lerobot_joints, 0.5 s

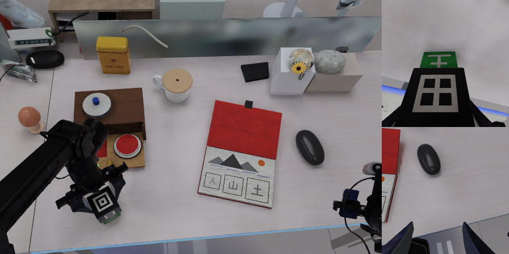R joints -38 55 51 -49 -18 -21, 233 -430 169, 63 -14 -77, -21 -98 0, 59. L joints -18 108 85 -76 14 -48, 275 157 72, -27 -17 -95, 48 -88 2, 58. Camera 30 15 865, 49 -9 -86, -7 -100 7
{"right_j1.pos": -38.0, "right_j2.pos": 54.9, "right_j3.pos": 50.9, "right_j4.pos": -48.8, "right_j5.pos": -18.2, "right_j6.pos": -21.4, "right_grip.pos": 67, "left_j1.pos": -17.8, "left_j2.pos": 108.4, "left_j3.pos": 84.6, "left_j4.pos": -76.4, "left_j5.pos": 14.0, "left_j6.pos": -48.3, "left_grip.pos": 66}

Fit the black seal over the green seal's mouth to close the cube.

{"right_j1.pos": -38.0, "right_j2.pos": 54.9, "right_j3.pos": 50.9, "right_j4.pos": -48.8, "right_j5.pos": -18.2, "right_j6.pos": -21.4, "right_grip.pos": 68, "left_j1.pos": -17.7, "left_j2.pos": 112.0, "left_j3.pos": 86.1, "left_j4.pos": -76.6, "left_j5.pos": 14.3, "left_j6.pos": -47.6, "left_grip.pos": 19}
